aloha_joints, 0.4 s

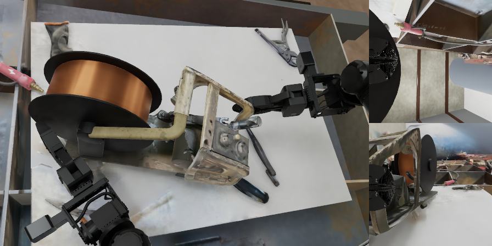R joints -67 -33 66 -37 -75 75 66, 491 -153 178, 0 94 -35, 1 -35 -94, 0. L joints 1 22 -46 -108 121 -83 -18, 445 307 150, 83 56 -6, 5 3 100, 0. Camera 166 195 850, 37 -27 -89, -9 -96 26
[0.010, 0.378, -0.811, -1.880, 2.113, -1.443, -0.312, 0.00, -1.171, -0.576, 1.155, -0.639, -1.303, 1.312, 1.161, 0.00]

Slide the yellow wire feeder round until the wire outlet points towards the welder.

[0.023, 0.352, -0.781, -1.866, 2.065, -1.399, -0.290, 0.00, -1.150, -0.591, 1.161, -0.685, -1.310, 1.341, 1.154, 0.00]
